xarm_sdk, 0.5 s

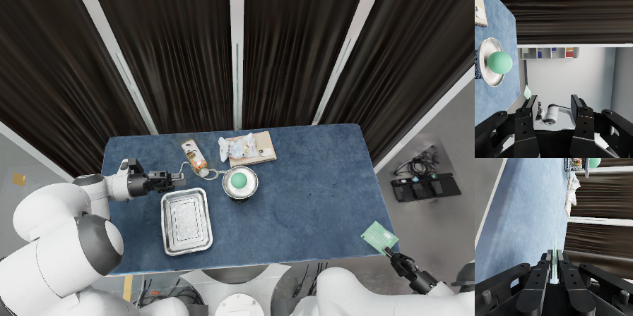R 192 -528 97, 82 50 -27, 22 17 96, 5. L 432 176 281, 8 -100 0, 1 0 100, 42. Camera 50 -4 1171, 45 -1 -89, -5 -100 -1
right.set_servo_cartesian([192.3, -527.7, 96.7, 106.0, 1.8, 122.0])
right.set_gripper_position(53)
left.set_servo_cartesian([431.6, 175.8, 280.8, 90.2, 0.3, 4.4])
left.set_gripper_position(423)

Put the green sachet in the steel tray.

right.set_servo_cartesian([201.0, -521.9, 128.0, 105.0, 0.2, 121.9])
right.set_gripper_position(0)
left.set_servo_cartesian([433.3, 175.2, 277.9, 89.9, 0.3, 4.2])
left.set_gripper_position(424)
